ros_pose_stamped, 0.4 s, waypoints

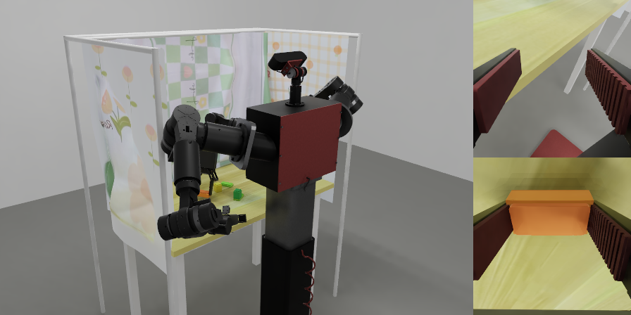R 483 14 37, -12 23 -97, -88 -47 0, 60. L 138 93 62, 45 -79 -41, -80 -56 21, 54. Camera -1040 1084 895, 72 -60 -34, -64 -77 0
right_pose: {position: {x: 0.4829, y: 0.0145, z: 0.0366}, orientation: {x: -0.851, y: 0.508, z: 0.111, w: 0.069}}
right_gripper: {position: 0.0596}
left_pose: {position: {x: 0.1384, y: 0.0928, z: 0.0622}, orientation: {x: 0.769, y: -0.335, z: 0.435, w: 0.327}}
left_gripper: {position: 0.0541}

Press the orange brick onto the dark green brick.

right_pose: {position: {x: 0.4518, y: -0.0290, z: 0.0711}, orientation: {x: -0.956, y: 0.264, z: 0.125, w: 0.036}}
right_gripper: {position: 0.0528}
left_pose: {position: {x: 0.2033, y: 0.0494, z: 0.0668}, orientation: {x: 0.729, y: -0.355, z: 0.483, w: 0.331}}
left_gripper: {position: 0.0563}
